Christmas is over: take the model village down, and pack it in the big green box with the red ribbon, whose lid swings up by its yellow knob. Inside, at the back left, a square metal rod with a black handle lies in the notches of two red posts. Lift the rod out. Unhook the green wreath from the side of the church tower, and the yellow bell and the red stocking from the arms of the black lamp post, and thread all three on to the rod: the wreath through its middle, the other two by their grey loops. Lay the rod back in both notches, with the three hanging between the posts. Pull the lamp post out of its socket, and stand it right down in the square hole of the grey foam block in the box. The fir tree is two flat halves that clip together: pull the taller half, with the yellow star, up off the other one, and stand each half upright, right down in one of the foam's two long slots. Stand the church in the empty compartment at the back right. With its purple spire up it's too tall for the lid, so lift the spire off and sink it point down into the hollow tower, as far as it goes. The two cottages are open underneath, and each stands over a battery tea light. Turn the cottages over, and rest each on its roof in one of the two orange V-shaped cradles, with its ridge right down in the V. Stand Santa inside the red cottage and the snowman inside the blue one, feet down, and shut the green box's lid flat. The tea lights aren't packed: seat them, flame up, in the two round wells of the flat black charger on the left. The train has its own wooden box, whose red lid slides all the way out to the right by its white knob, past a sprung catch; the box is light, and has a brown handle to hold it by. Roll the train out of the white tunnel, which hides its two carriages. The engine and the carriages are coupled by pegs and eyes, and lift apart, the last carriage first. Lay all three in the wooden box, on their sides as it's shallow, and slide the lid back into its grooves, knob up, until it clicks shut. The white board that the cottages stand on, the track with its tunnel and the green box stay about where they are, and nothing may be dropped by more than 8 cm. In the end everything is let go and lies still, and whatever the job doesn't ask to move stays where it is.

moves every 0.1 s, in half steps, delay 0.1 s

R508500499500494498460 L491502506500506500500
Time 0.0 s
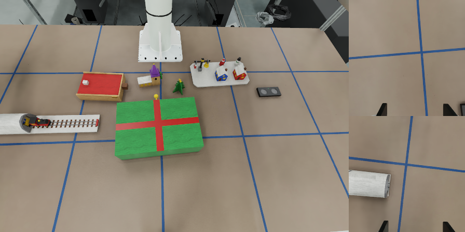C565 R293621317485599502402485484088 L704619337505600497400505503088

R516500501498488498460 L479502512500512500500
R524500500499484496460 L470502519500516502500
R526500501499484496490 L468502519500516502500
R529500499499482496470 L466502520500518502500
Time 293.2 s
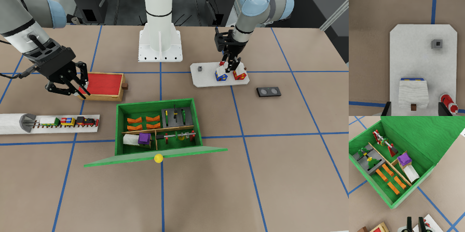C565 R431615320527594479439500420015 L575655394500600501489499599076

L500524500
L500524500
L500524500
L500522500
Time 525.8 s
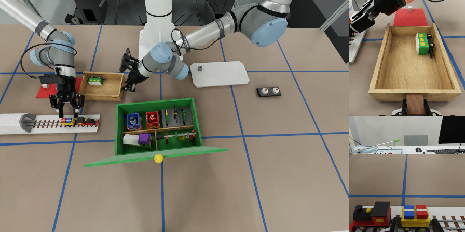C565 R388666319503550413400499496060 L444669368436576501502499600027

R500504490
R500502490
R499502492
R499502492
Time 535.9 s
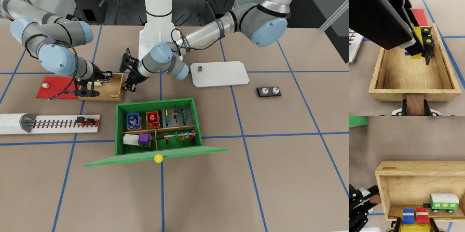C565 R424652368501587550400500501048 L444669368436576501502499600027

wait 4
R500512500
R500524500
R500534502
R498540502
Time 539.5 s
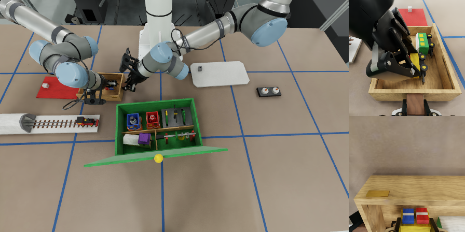C565 R424669369501587550400500501048 L444669368436576501502499600027

hold
hold
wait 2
R500500500500500502514
R500500500500500502510
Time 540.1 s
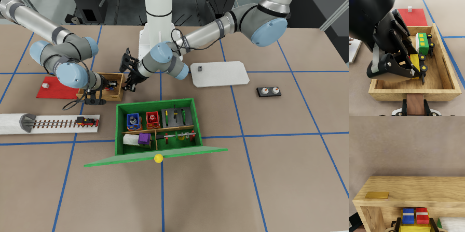C565 R424669369501587550400500501048 L444669368436576501502499600027

R500500500500500502510
R498500500500500500510
R498498500500500500507
hold
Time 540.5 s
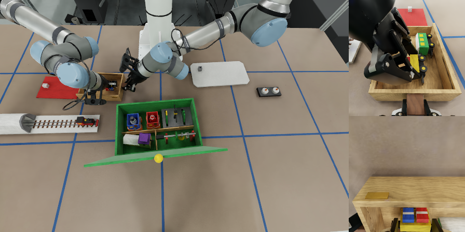C565 R424669369500587550400500501058 L444669368436576501502499600027

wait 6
R501476484
R501450470
R497430453488500500517
R493416438476500500517
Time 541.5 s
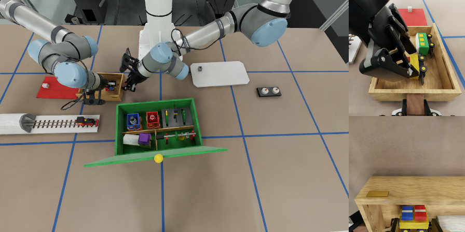C565 R424666367500587549400500501058 L444669368436576501502499600027

R487428437464500499517
R483444440453498500517
R484464454457500500500
R483474458455498500500
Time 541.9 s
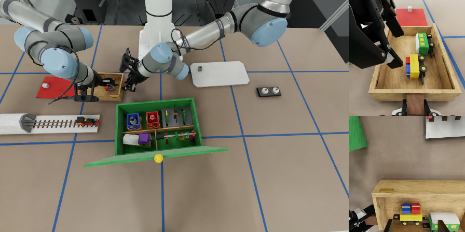C565 R422658360500593536400500500075 L444669368436576501502499600027

R485480461453498500500
R487486469460498499500
R486488465456498498500
R485488463452498497500
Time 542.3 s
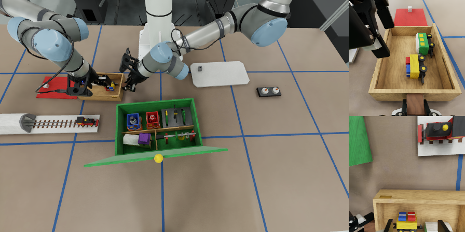C565 R420655355500598518400500500075 L444669368436576501502499600027

R487490469460500499500
R486492467456500498500
R486494465451500499500
R489496472460498499500
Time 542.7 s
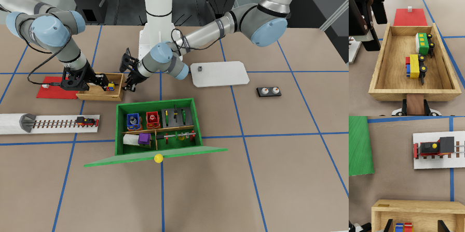C565 R418654351501600500400501499075 L444669368436576501502499600027

R488496467455498500500
R486496465451498499500
R489498472460498499500
R486498467456498498500
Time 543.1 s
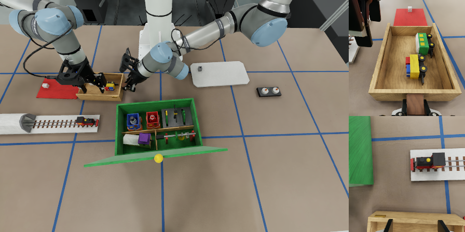C565 R416654346501598480400500498075 L444669368436576501502499600027

R484498465452498497500
R487498471460500499500
R485500469456500498500
R486502467454500498500
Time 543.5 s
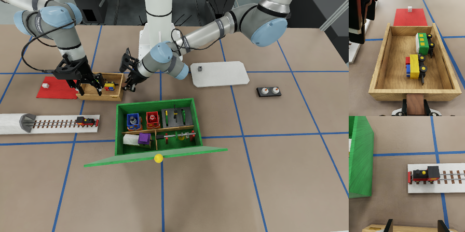C565 R414654342501593463400501498075 L444669368436576501502499600027

R489504472462498499500
R487508471460498499500
R485512471459498501500
R485514471460498499500
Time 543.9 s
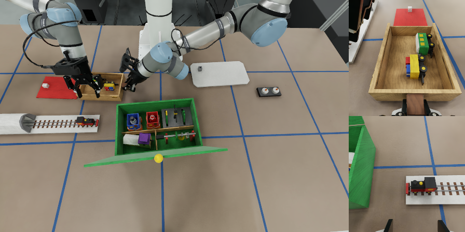C565 R413654338502585447400501497075 L444669368436576501502499600027

R485516473462500499500
R486516475464500499500
R488516477467500500500
R489516480469500500500
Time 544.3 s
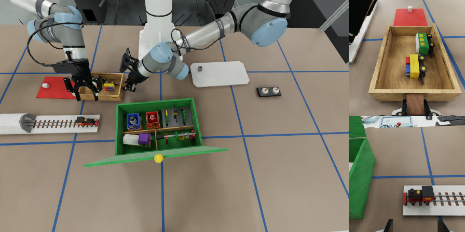C565 R411655335503575434400500497075 L444669368436576501502499600027

R491514484476498500500
R492514486478498500500
R492514486480498500500
R492514488480500500500
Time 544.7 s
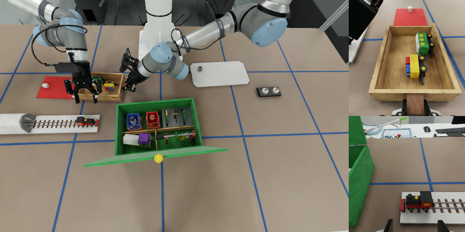C565 R410657332503568427400500496075 L444669368436576501502499600027

R492514488482500499500
R494512491484500499500
R496510491486500499500
R498510491486500499500
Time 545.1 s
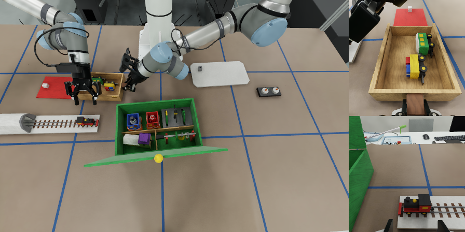C565 R409658331503562422400500496075 L444669368436576501502499600027

R497510493488500500500
R499508494488500500500
R499508496492498499500
R501506496492498499500
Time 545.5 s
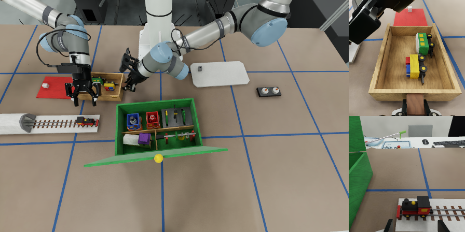C565 R408659329503558419400500496075 L444669368436576501502499600027

R500506498492498499500
R500506498492500501500
R500508498492500501500
R499508496492500501500
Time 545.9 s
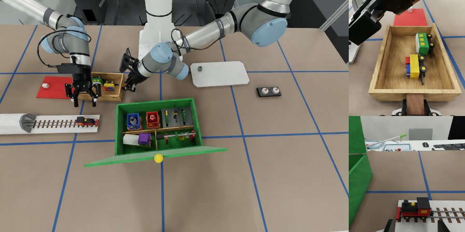C565 R408659329503556417400500496075 L444669368436576501502499600027

R499508496492500501500
R499508496492500499500
R499508496492500499500
R501508496492500499500
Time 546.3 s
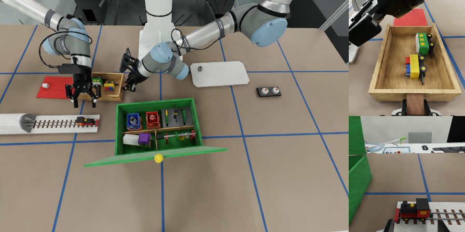C565 R407660328503553415400500496075 L444669368436576501502499600027

R501508496492500499500
R500506498
R502504500
R502504500
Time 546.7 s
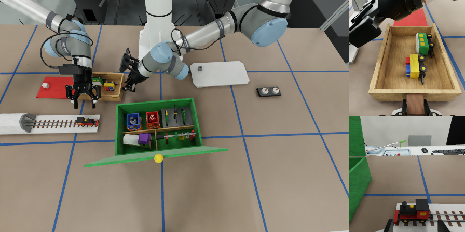C565 R407660327503550414400500496075 L444669368436576501502499600027

R502504502
R502504502
R502502502
hold
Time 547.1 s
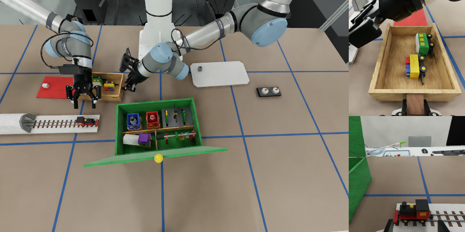C565 R407660327503550413400500496075 L444669368436576501502499600027

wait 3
R500504490
R499510482
R498512475
R497514471500498502500
R498512475
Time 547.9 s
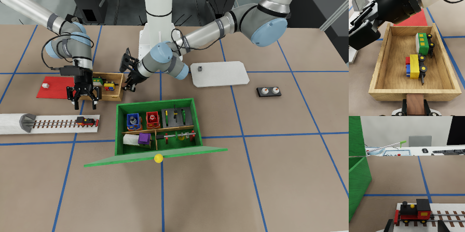C565 R407662326504550413400500496075 L444669368436576501502499600027

R498512475
R498510477
R498510477
R498510477
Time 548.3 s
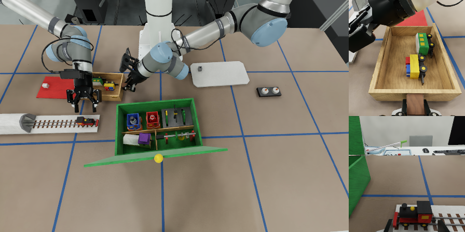C565 R407663323504550413400500495075 L444669368436576501502499600027

R498508479
R500508480
R499506484
R499506484
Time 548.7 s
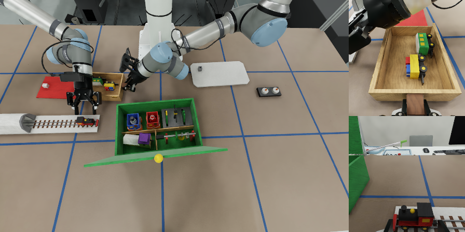C565 R407664321504550413400500495075 L444669368436576501502499600027

R499506486
R499506486
R498506487
R498504487
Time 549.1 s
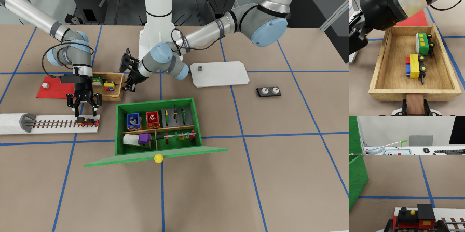C565 R408665320504550413400500495075 L444669368436576501502499600027

R498504489
R498504489
R498504489
R498502489
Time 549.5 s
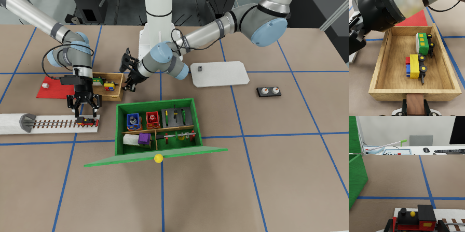C565 R408666319504550413400500495075 L444669368436576501502499600027

R498502489
R498502489
R498502489
R498504491
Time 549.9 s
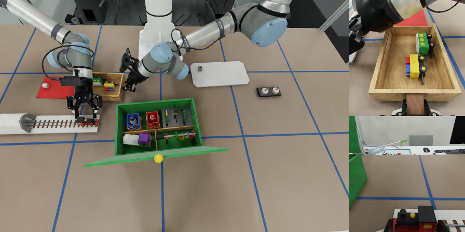C565 R408666318504550413400500495075 L444669368436576501502499600027

R499504492
R499502492
R499502494
R499500494
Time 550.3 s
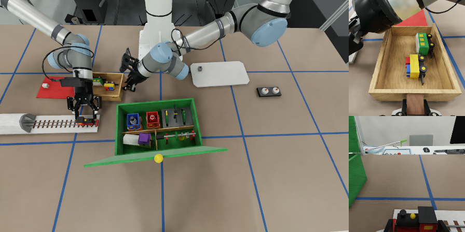C565 R408667317504550413400500495075 L444669368436576501502499600027

R499500496500500500460
R497500495500500500460
R498500498500500500460
hold
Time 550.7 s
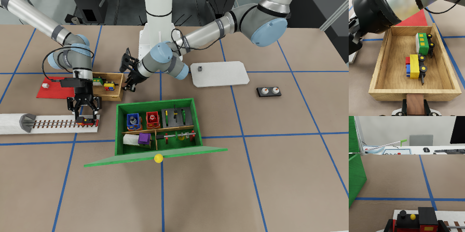C565 R408667317504550413400500495062 L444669368436576501502499600027

R498500500500500500460
R498500500500500500460
R498500500500500500460
hold
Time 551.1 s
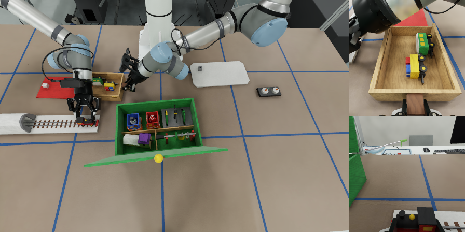C565 R407667316504550413400500495062 L444669368436576501502499600027

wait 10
R502482500
R502466500
R501450504504500501490
R501440506506500499490
R501440518520502500490
R500444531533502500490
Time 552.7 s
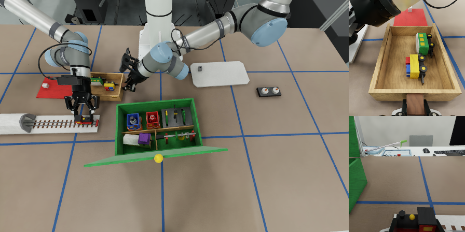C565 R407661317504551414400500495062 L444669368436576501502499600027

R498444542545502500490
R498444553553502502490
R497446560559502501490
R496448564561502501490
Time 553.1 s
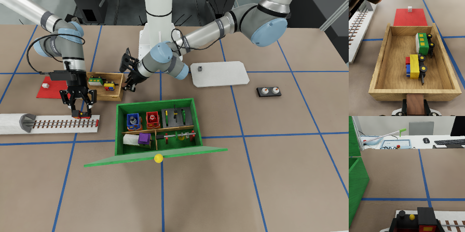C565 R407655322503567425400500496062 L444669368436576501502499600027

R497456562559502501490
R497462560555502500490
R498470553549502501490
R499478551547502500490
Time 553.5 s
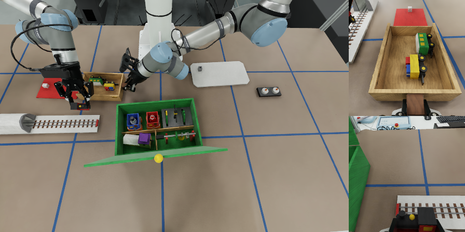C565 R406650329502583444400500497062 L444669368436576501502499600027

R501482551547502500490
R502486545543502500490
R502490545545502500490
R502494547545502500490
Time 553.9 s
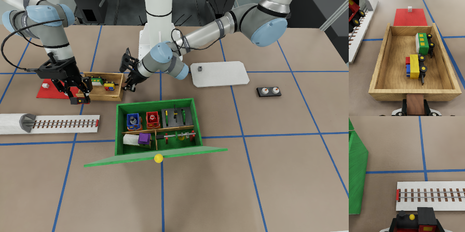C565 R406649335501592460400500498062 L444669368436576501502499600027

R500496543541500499490
R502496545543500500490
R502496547545500498490
R503496541541502499490
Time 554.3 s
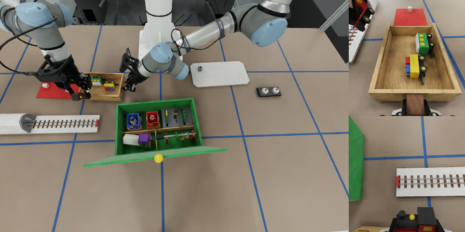C565 R406648340501597477400500498062 L444669368436576501502499600027

R500498543543502500490
R500502545545502500490
R499502540541502499490
R500504543543502500490
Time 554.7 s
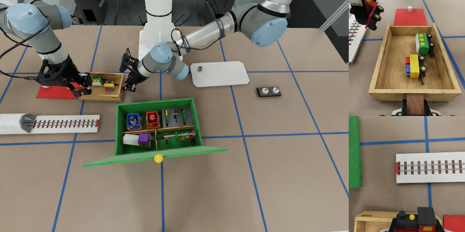C565 R406648346501600495400501499062 L444669368436576501502499600027

R500504543541502499490
R500506543540502501490
R501506541538502501490
R499508536536502501490
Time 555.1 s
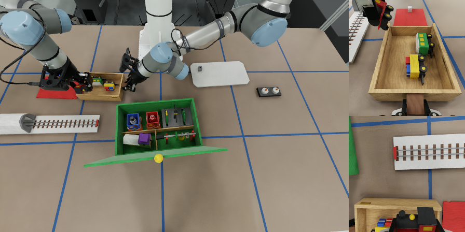C565 R405649351500599512400500500062 L444669368436576501502499600027

R500508533533500500490
R501508529531500500490
R502506525525500498490
R500506522522500500490
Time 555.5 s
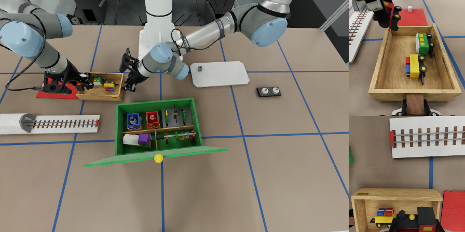C565 R405650355500597526400500500062 L444669368436576501502499600027

R500504520520502500490
R501504518520502500490
R501504516518502499490
R501504514516500501490
